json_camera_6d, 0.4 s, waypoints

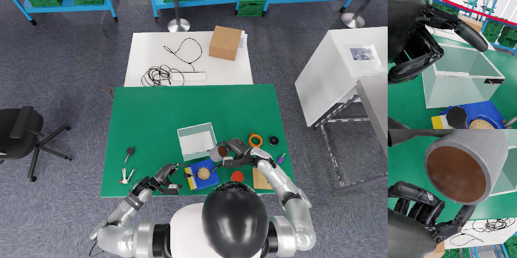R 146 124 1044, -64 39 67, -39 -91 15, 71, tips 36 116 131, 48 169 149, 30 99 79, 7 105 80, -18 110 73. L -59 237 1035, 85 28 45, -21 96 -20, 91, tips 94 -86 129, 95 -166 138, 48 -91 76, 27 -99 79, 11 -103 74. Camera 1287, -2 -42 -91
{"right": {"position": [0.146, 0.124, 1.044], "rotation": [-0.666, 0.165, -0.727, -0.391, -0.908, 0.153], "gripper": 0.071, "thumb": [0.036, 0.116, 0.131], "index": [0.048, 0.169, 0.149], "middle": [0.030, 0.099, 0.079], "ring": [0.007, 0.105, 0.080], "little": [-0.018, 0.110, 0.073]}, "left": {"position": [-0.059, 0.237, 1.035], "rotation": [0.485, -0.076, -0.871, -0.208, 0.958, -0.199], "gripper": 0.091, "thumb": [0.094, -0.086, 0.129], "index": [0.095, -0.166, 0.138], "middle": [0.048, -0.091, 0.076], "ring": [0.027, -0.099, 0.079], "little": [0.011, -0.103, 0.074]}}

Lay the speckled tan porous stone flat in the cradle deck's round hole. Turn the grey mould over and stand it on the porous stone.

{"right": {"position": [0.066, 0.152, 1.007], "rotation": [-0.371, 0.180, -0.911, -0.421, -0.907, -0.008], "gripper": 0.027, "thumb": [0.036, 0.116, 0.131], "index": [0.048, 0.169, 0.149], "middle": [0.030, 0.099, 0.079], "ring": [0.007, 0.105, 0.080], "little": [-0.018, 0.110, 0.073]}, "left": {"position": [-0.086, 0.225, 1.024], "rotation": [0.096, -0.350, -0.932, 0.044, 0.937, -0.347], "gripper": 0.099, "thumb": [0.095, -0.084, 0.129], "index": [0.095, -0.167, 0.138], "middle": [0.048, -0.091, 0.076], "ring": [0.027, -0.099, 0.079], "little": [0.011, -0.103, 0.074]}}
